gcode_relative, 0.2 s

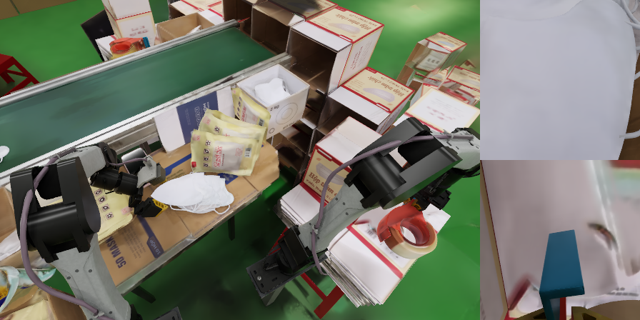R -35 -571 82, 2 -4 -100, -97 -24 -1, 5. L 333 27 45, -25 -70 -67, -96 26 8, 92. Camera -111 8 726, 53 -28 -80, -47 -88 1

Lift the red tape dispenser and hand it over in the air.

T1 G91 G1 X0.0 Y0.0 Z0.0 A0.0 B0.0 C0.0 S0.0
T2 G91 G1 X0.3 Y1.5 Z7.1 A0.0 B0.2 C-0.1 S91.6
